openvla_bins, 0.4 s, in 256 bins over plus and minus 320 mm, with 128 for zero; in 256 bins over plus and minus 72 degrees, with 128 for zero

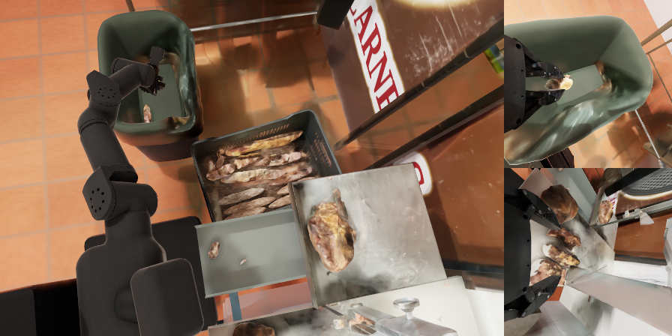R 70 717 859, 64 -26 72, 53 83 -17, 108. L -417 -359 1481, -17 -14 98, 95 24 20, 27. Camera 1148, 9 -25 -96

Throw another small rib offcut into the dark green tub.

128 128 128 128 128 128 255 128 127 124 128 128 128 147
